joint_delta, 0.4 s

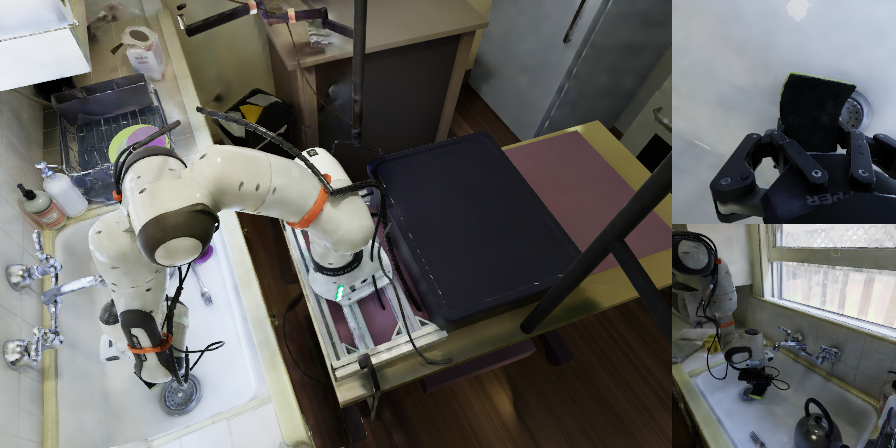R joints 6 49 0 -125 21 178 -56, 510 27 -112, 5 3 -100, -66 75 -1, 57. Camera 169 523 1079, -19 -54 -82, -95 33 0

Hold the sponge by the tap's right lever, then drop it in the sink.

R529284461308515470545460
